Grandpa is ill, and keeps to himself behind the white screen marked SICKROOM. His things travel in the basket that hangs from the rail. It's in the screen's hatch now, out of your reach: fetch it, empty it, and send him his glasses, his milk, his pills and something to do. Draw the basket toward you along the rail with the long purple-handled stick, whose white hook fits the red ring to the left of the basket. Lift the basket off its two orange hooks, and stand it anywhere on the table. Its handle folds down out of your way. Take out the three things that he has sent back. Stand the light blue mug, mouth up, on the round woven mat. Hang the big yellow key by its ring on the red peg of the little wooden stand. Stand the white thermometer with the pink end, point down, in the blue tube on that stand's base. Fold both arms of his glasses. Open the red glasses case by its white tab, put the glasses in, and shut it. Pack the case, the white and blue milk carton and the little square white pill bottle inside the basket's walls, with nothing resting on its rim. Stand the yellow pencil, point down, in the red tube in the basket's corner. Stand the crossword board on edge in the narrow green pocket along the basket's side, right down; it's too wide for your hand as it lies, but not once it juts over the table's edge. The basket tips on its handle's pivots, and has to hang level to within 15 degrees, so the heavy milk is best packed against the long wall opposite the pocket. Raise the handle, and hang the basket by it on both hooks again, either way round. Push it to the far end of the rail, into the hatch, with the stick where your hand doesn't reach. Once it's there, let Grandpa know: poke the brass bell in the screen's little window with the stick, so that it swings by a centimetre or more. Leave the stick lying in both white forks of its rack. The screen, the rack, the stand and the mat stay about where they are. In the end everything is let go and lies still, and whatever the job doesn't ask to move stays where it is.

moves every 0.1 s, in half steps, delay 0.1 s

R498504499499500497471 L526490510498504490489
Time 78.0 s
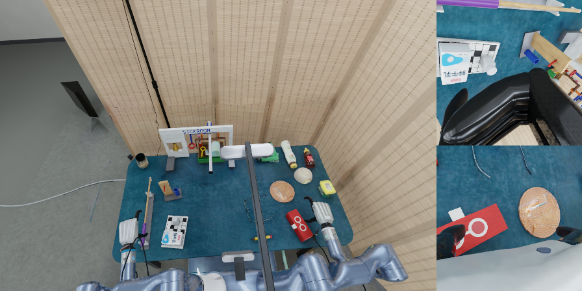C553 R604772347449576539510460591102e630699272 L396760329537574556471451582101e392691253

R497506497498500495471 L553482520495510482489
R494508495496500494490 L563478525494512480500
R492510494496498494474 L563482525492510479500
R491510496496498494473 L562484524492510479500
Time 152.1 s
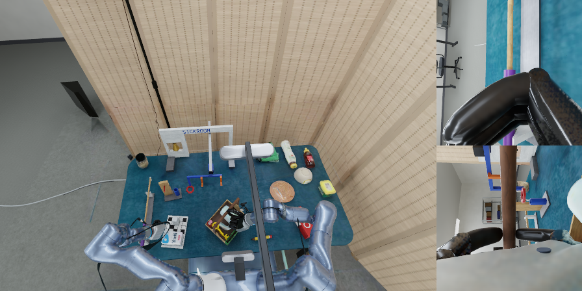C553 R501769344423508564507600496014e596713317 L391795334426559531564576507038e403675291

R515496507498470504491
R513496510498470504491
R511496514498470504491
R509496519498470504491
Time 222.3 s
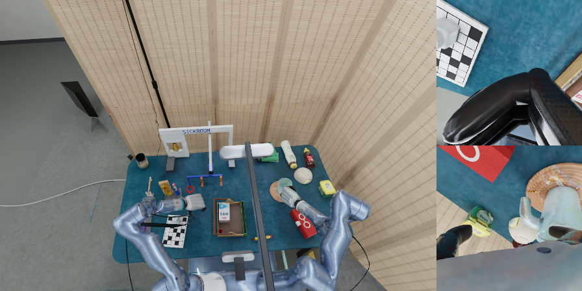C553 R595776365551581530422529555088e605672311 L455786349504595469588511546054e417681308

R519504482495486496500 L454502499503486495500
R516506483495486497500 L458500496503486495500
R515508476492480498500 L443498494504480491500
R522512471491478496500 L422504493502476492500
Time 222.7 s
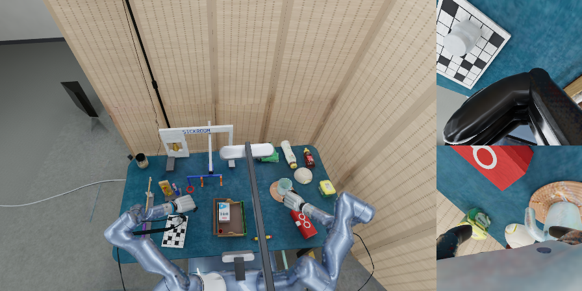C553 R597778360548582531416532543088e607671309 L443787348513595471582506556054e410684302

R516506483495486497500 L453500496500486496500
R514506484495486497500 L459500494503486495500
R515508476492480498500 L442502491502480492500
R521512470490476498500 L424506489502476492500
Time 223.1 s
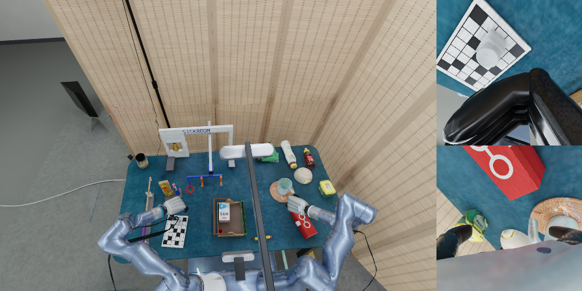C553 R600779356545583532412535533088e608672308 L434787347519595474576502565054e405687297

R513508482494486499500 L457502493503486495500
R516510474490480498500 L486500496
R520514461486470498500
R528520453484464497500
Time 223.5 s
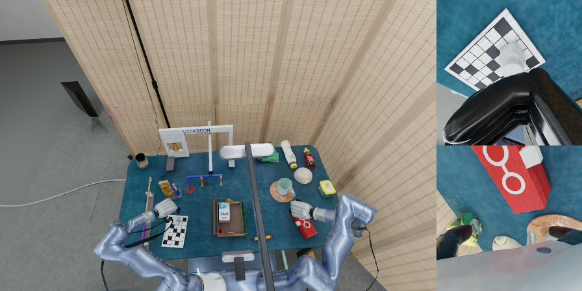C553 R603781350540586532409537516088e608674309 L426788345524594476570500571054e402690294

R526520453483464499500
R525524456486466498500
R519524463487470499500
R514522469489478499500
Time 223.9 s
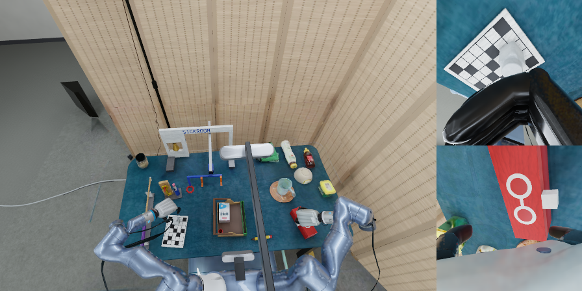C553 R608786340533589531409539487088e610682310 L426788346524594476570500571054e402690294

R511518476492482498500
R507518479494486499500
R505516485494488499500
R507512485494490499500
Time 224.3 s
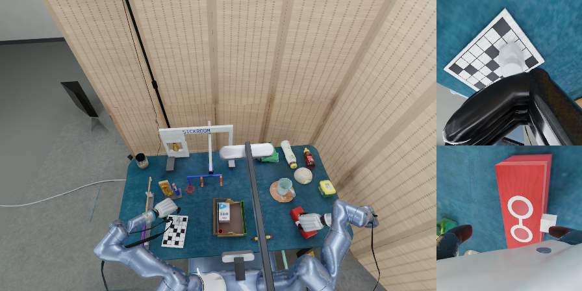C553 R610789337531590531411538477088e611688310 L426788346524594476570500571054e402690293

R505510489496492500500
R506512487496492500500
R504512486496492500500
R504510486496492500500
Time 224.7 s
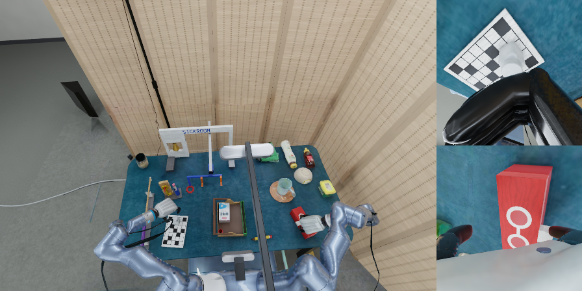C553 R611791334529591530413538469088e611692310 L426788346524594476570500571054e402690293

R502506492
R502502496
hold
hold
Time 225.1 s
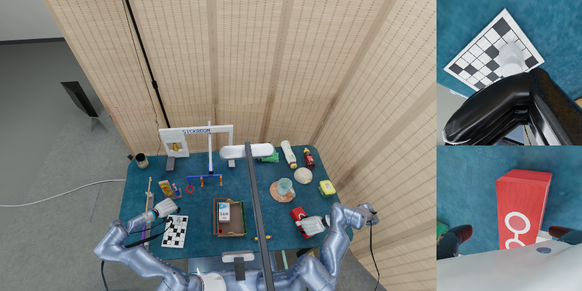C553 R612792334528591529413537467088e611694310 L426788346524594476570500571054e402690293

R501520498
R499534497
R498528499
R499522502
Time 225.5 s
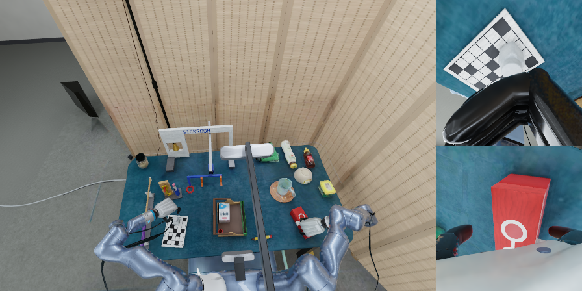C553 R612796333528592528413537467088e612698309 L426788346524594476570500571054e402690293

R499522502
R497520501
R498518504
R500510504
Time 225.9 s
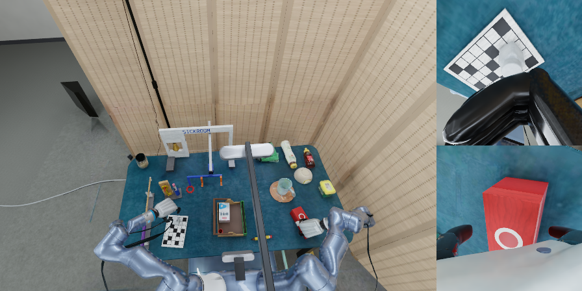C553 R612800333528592529413537467088e612701309 L426788346524594476570500571054e402690293

R499510502
R499512502
R497514501
R499512502
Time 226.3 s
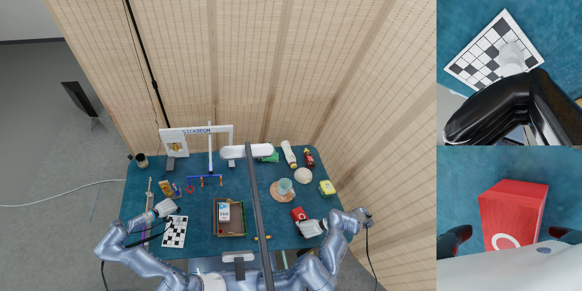C553 R612802333528592529413537467088e612704308 L426788346524594476570500571054e402690293

R499506502502502501479
R497502503502502501479
R497500501500500500494
hold
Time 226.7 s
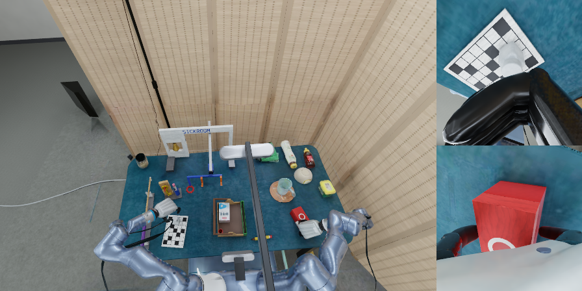C553 R612803333528592529413537467067e612705308 L426787346524594476570500571054e402690293

hold
hold
hold
R501500503500500500479
R501500503500500500479
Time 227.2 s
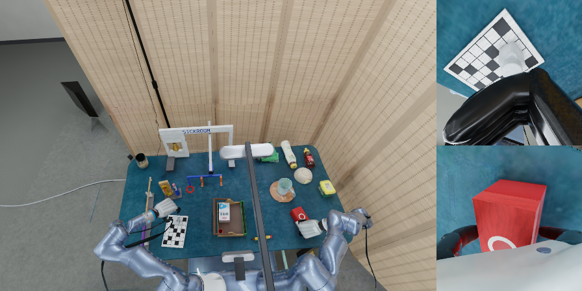C553 R612803333529591529413537467064e612705308 L426787346524594476570500571054e402690293

R498500499500500500487
R499500497500500500487
R500500500500500500487
hold
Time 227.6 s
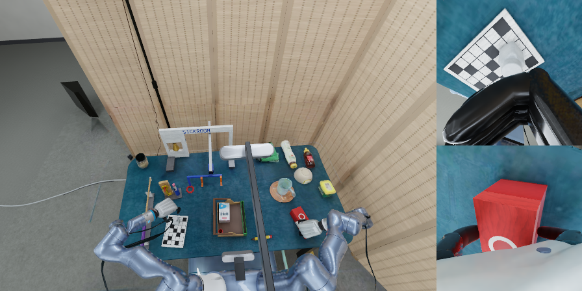C553 R612803333528591529413537467064e612705308 L426787346524594476570500571054e402690293

hold
hold
hold
R498476499
R498454499
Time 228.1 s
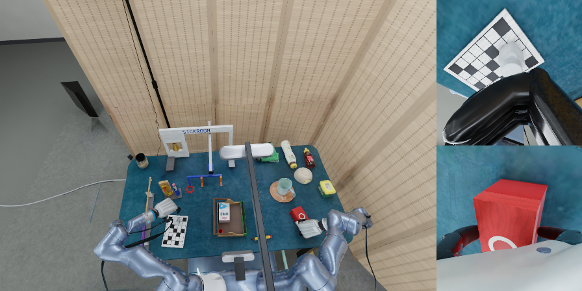C553 R611803333528591529413537467064e612703308 L426787346524594476570500571054e402690293

R475452506500504500490
R448460507500508500490
R447470504500508500490
R448478507500508500490
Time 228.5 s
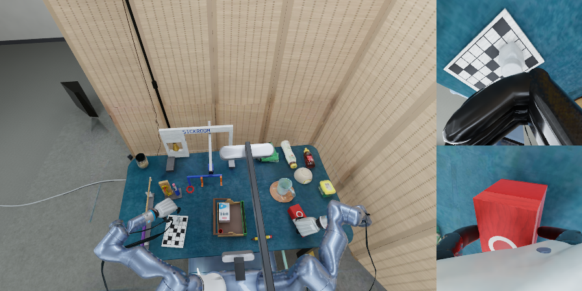C553 R603794334529592528412537470064e607690313 L426787346524594476570500571054e402690293

R439482507500508500490
R430482509500508500490
R430482508500508500490
R430482509500508500490
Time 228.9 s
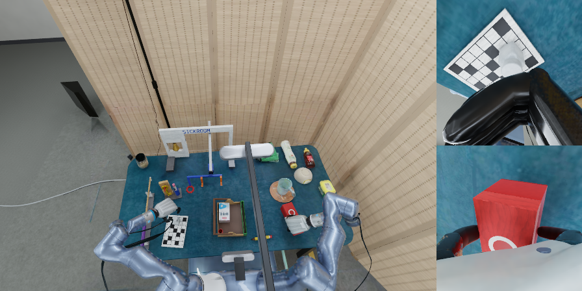C553 R590791335531592526411537475064e601680316 L426787346524594476570500571053e402690293

R430482509500510500490
R430482509502508501490e476458500
R430482508500508500490e477460498
R430480509500508500490
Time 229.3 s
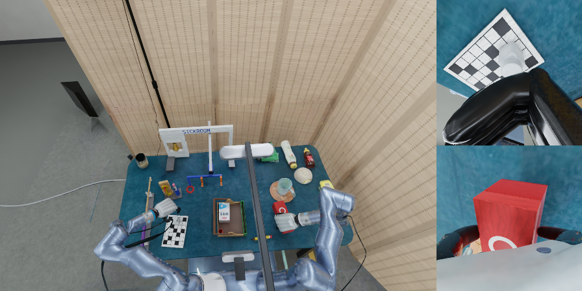C553 R578788336532592524409537480064e595673318 L426787346524594476570500571053e402690293

R428480509502508501490
R429484507502508501490
R429484505500508500490
R429486507500506500490
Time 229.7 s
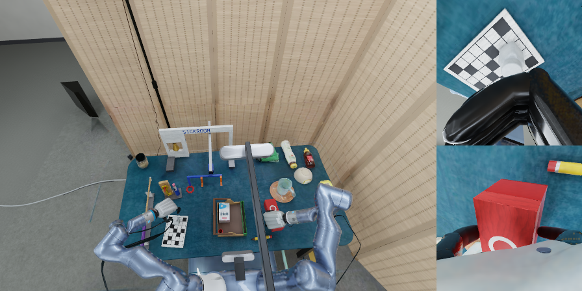C553 R562784338534591522408537486064e589667318 L426787346524594476570500571053e402690293

R427490506500506500490
R432492504500506500490
R432496499497506501490
R428498502498506499490
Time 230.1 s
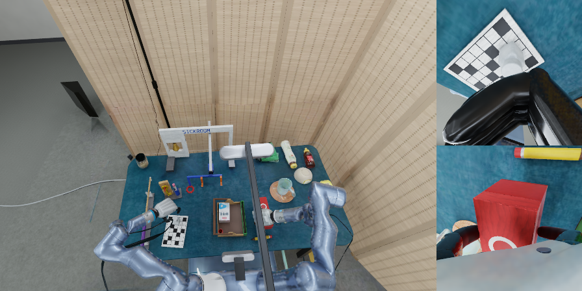C553 R550782340535591521408538490064e583664318 L426787346524594476570500571053e402690293

R436500501
R434502496499502502490
R430506499500504500490
R438506496
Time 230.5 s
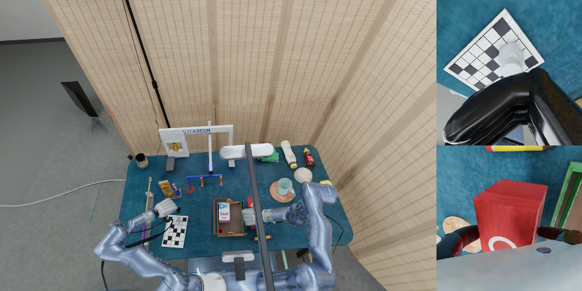C553 R535783341536591520408538494064e575665320 L426787346524594476570500571053e402690293

R440508496497504501490
R441510499
R441506499500502500490
R467504500
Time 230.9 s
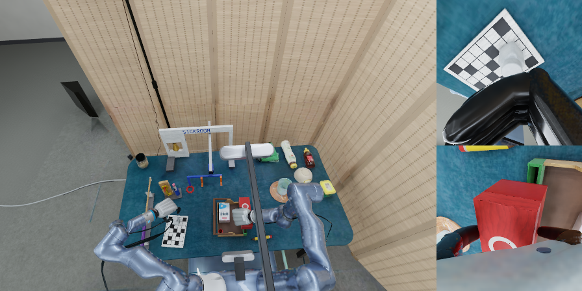C553 R525784341536591519407537496064e567666322 L426787346524594476570500571053e402690293

R474504499e484506501
R472504503e484506501
R469502501499502502490
R475502502
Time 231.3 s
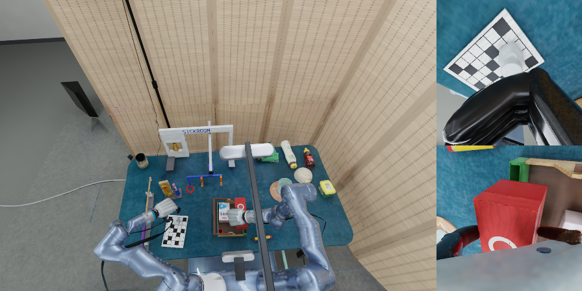C553 R518785341536591518407537497064e562667322 L426787346524594476570500571053e402690293

R479502502
R481502502
R484502501
R484500501500502500490
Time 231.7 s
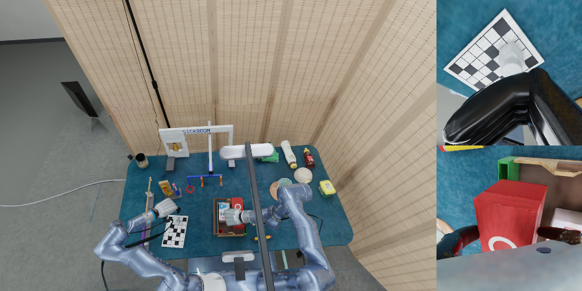C553 R515786341536591518407537497064e559668322 L426787346524594476570500571053e402690293

R482500501
R488500501
R496500500
hold
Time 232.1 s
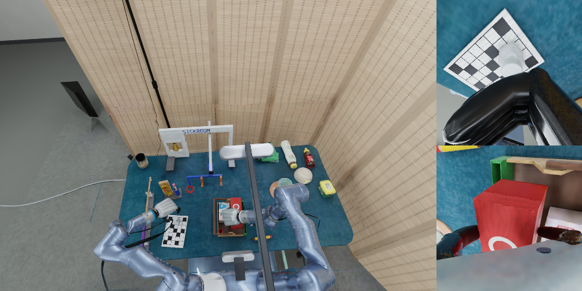C553 R513786341537592517407537498064e556669322 L426787346524594476570500571053e402690293

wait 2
R496516498503496499490
R497534497503492499490
R500544496
R503544499
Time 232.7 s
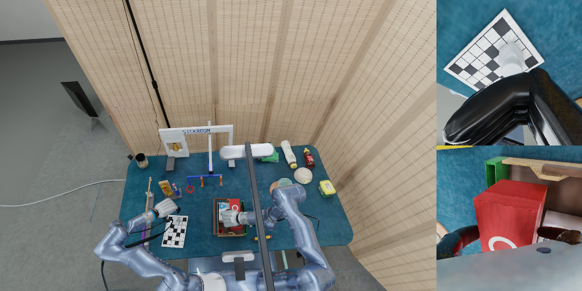C553 R512790340536591519407538496064e555672323 L426787346524594476570500571053e402690293

R500526500
R496518500
R491520500
R491522500
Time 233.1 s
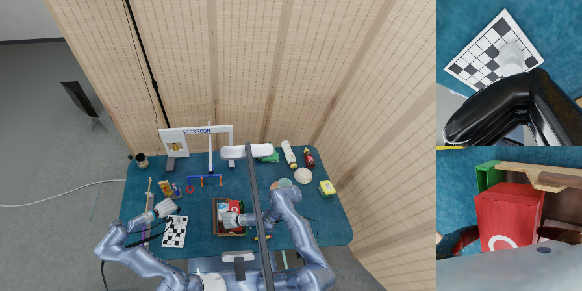C553 R512796340536591519408538496064e553678325 L426787346524594476570500571053e402690293

R492520498
R494516499
R496514498
R498514499
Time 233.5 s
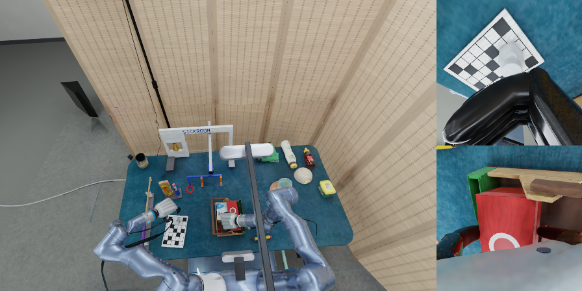C553 R511799341536591519408538496063e552681325 L426787346524594476570500571053e402690293

R499516497
R502518496
R500500500500500500490
R500500500
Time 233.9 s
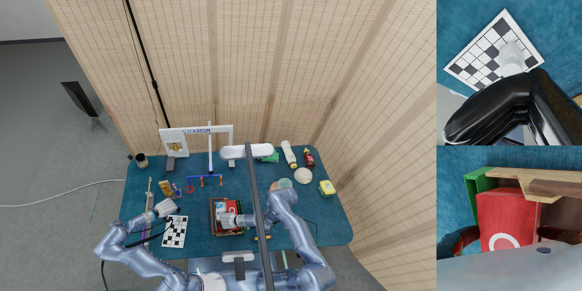C553 R510799341535591521407537496063e552682325 L426787346524594476570500571053e402690293

hold
hold
hold
R503498499499506506517
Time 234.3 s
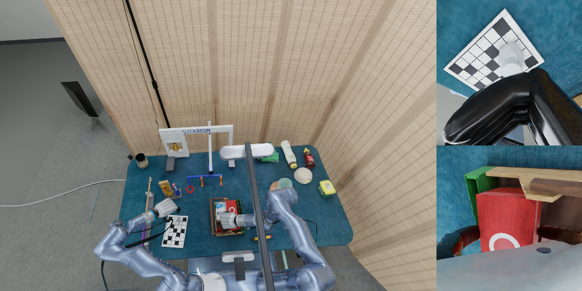C553 R510799341535591520407537496063e553682325 L426787346524594476570500571053e402690293

R505494498497510512517
R504500500488508508511
R501506503481502502505
R501508512483498499500
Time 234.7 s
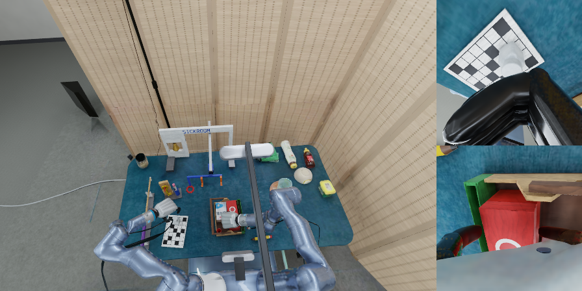C553 R510800340531595510405531498066e557684326 L426787346524594476570500571053e402690293

R503508512482498496500
R504508515482500496500
R502508519486498498500
R502506514495496497500
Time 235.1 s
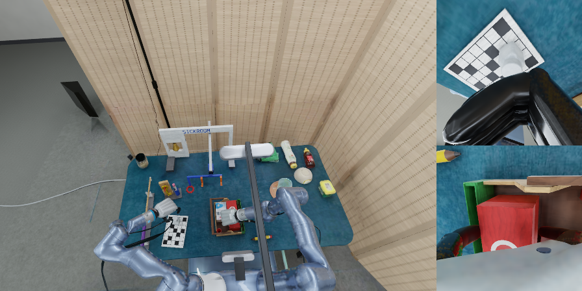C553 R510801341532595496405531495066e562685327 L426787346524594476570500571053e402690293

R503504508503494497500
hold
hold
hold
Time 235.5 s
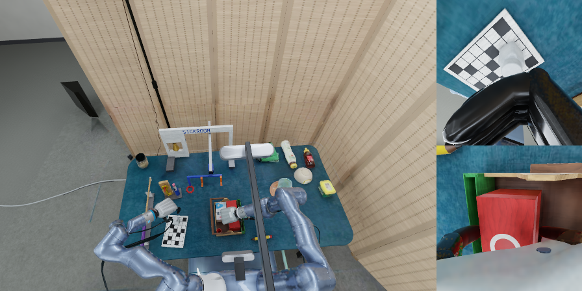C553 R510802343533594497406532492066e561685327 L426787346524594476570500571053e402690293

hold
R503500499498500499473
R503500497498500499473
R502500501502498501488
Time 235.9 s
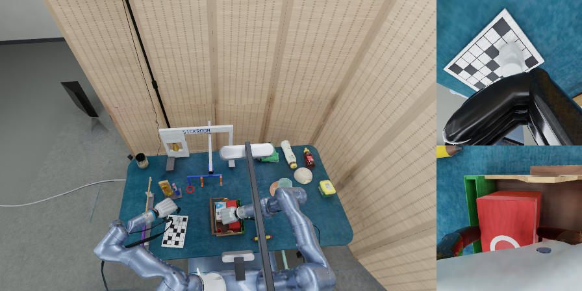C553 R510802343533594495406533493062e561685327 L426787346524594476570500571053e402690293

R502500501500500500488
R503500499498502499488
hold
R497500501
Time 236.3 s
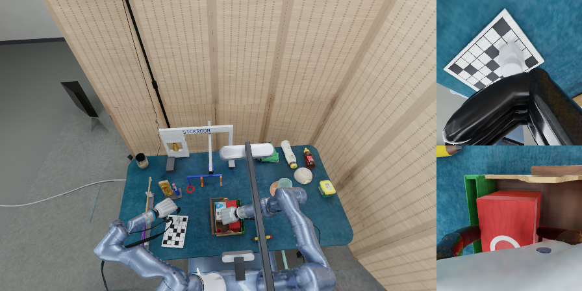C553 R510802343533594495406532492062e561685327 L426787346524594476570500571053e402690293

R493498501
R489498499
R487498499
R489498499499500502515
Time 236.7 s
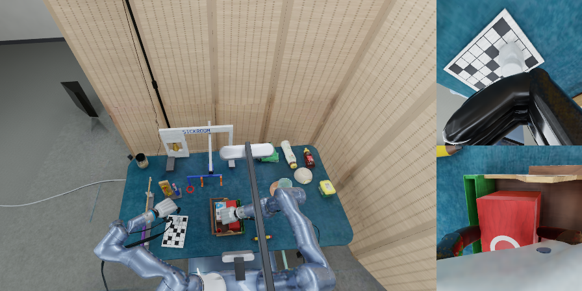C553 R510802343534594496406533493062e560685327 L426787346524594476570500571053e402690293

R492498498499500502515
R494498499501498503509
hold
hold
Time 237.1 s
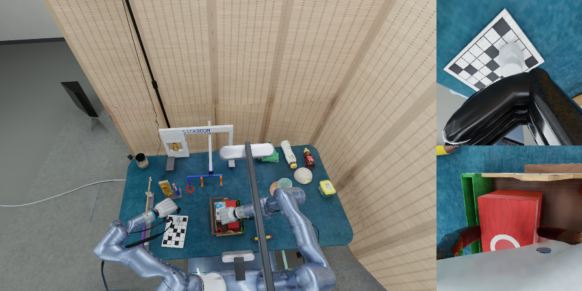C553 R509801343533594496406533492063e560685327 L426787346524594476570500571053e402690294

hold
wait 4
R500474500 L500520500500504500500
R500448500 L501538503500508500500
R505438503501508503494 L504546495498508499500
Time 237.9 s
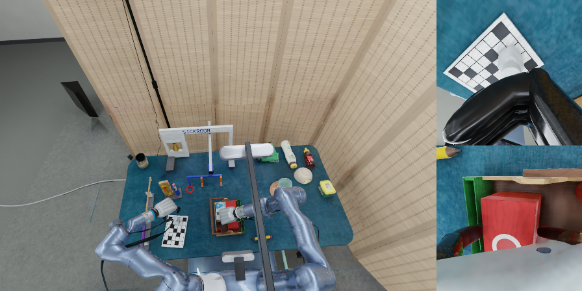C553 R508798342532595495405532492063e561683327 L425790347524594477571499570053e403692294

R511444501500516504494 L504542495498508499500
R516468494496526509481 L502536496
R519486491495532511482 L504530495
R525498485490538513485 L503518495498500499481
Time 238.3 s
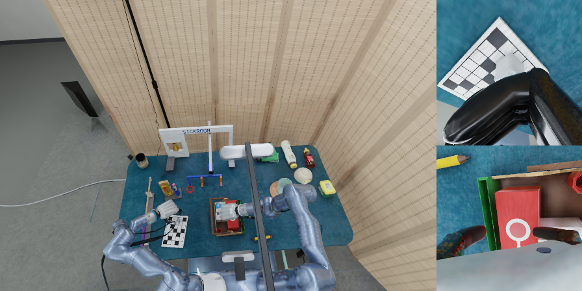C553 R510789342526596492404527504049e567676325 L426797347523594476574499567053e404702295

R522498486491538516492 L502508496498500499481
R530502487493536515495 L499502497500500500476
R533502486493534515500 L502502496500500500482
R534504485491534514500 L501502498500500500489
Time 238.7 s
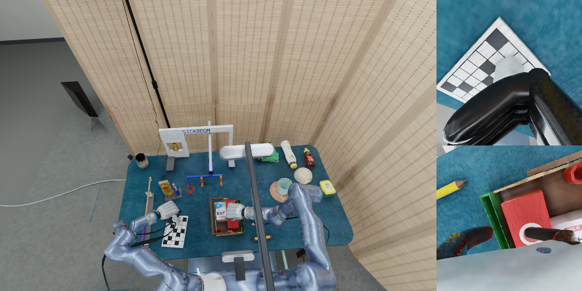C553 R515789340510598481406516531035e574678326 L426799346523594475574499567031e404703295

R536506484491534514500 L499502497497500501489
R540510481493534515500 L498502499499500502489
R544512481494534513500
R548516478494534513500
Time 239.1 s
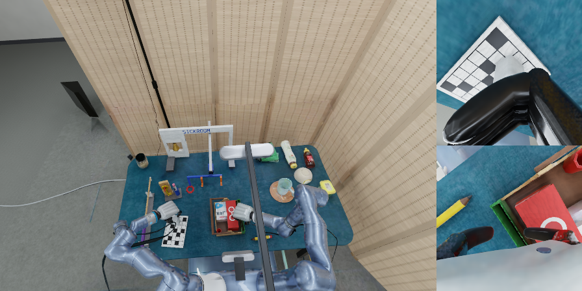C553 R523790337495597477415508552035e582685325 L426799346523594475574500567031e404703295

R550518477493534515500
R551522475491534514500
R550522477493534515500
R550520477493534515500
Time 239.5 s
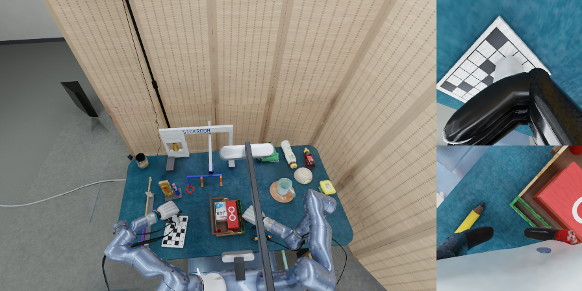C553 R533794334478595476430502572035e593696322 L426799346523594475574500567031e404703295

R551520475493534515500
R548520476493532515500
R548520476494532513500
R549518481497534512500
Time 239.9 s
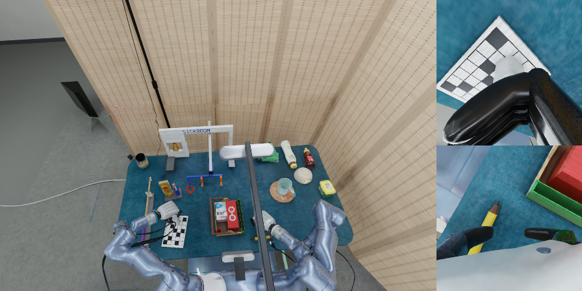C553 R543797329463591479450499587035e603707315 L426799346523594475574500567031e404703295

R544516481494532513500
R528512487496518509500
R524510491497516505500
R523508489498520508500
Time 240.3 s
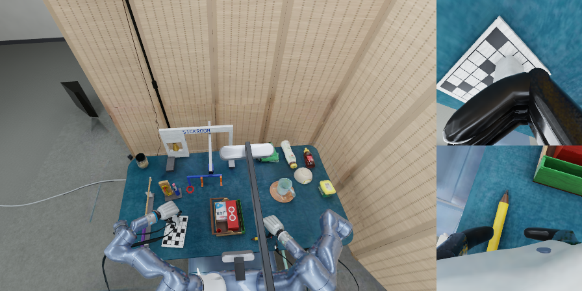C553 R549800327454587484465499594035e609713308 L426799346523594475574500567031e404703295

R523508489497520507500
R514506493498512504500
R511504494498510504500
R511504494497512505500
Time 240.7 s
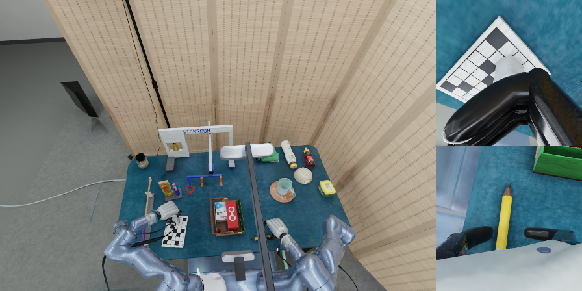C553 R553801325448585488477499597035e612717303 L426799346523594475574500567031e404703295

R513504495497512505500
R513504495499512506500
R514504493500512504500
R509502495499508502500
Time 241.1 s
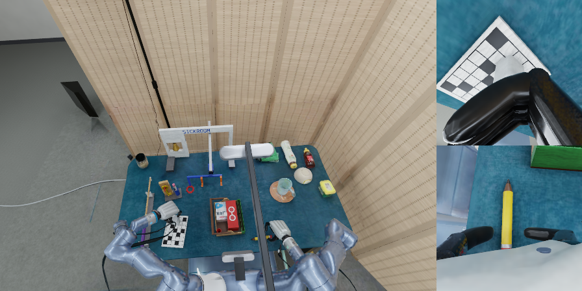C553 R556802324444582492485500599034e613719300 L426799346523594475574500567031e404703295

hold
hold
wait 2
L503478499
L505454498
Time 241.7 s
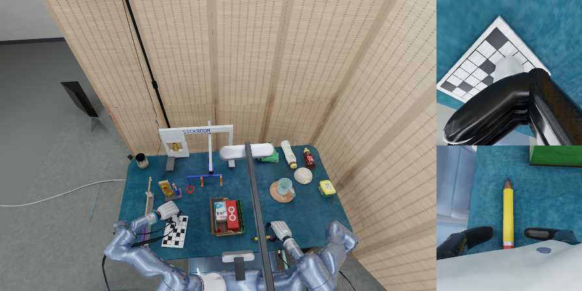C553 R556802324443582493488500599034e613720299 L426798346523594475574500567031e404702295

L530448503501498498490
L555458501
L559464501
L556466504503496499490
